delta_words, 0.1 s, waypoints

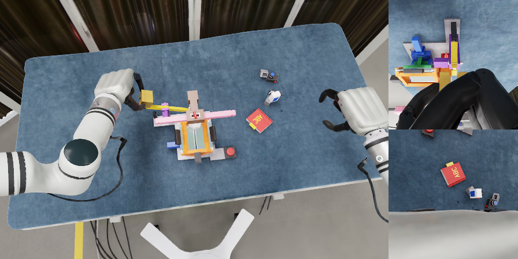R 336 583 273, -51 83 24, -21 -39 89, 46, tips -20 92 116, -35 129 136, -30 86 77, -42 86 60, -61 81 54. L -138 589 314, 58 81 7, -10 -2 99, 35, tips 11 92 115, 33 121 142, 31 83 84, 45 84 67, 61 81 58. Camera 760, 0 93 36, 100 0 0

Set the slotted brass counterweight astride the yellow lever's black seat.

R right 0 tipaway 0 open 7t500501499i500499500r500500500 L left 3 down 4 away 1 tipaway 0 close 35i500500500
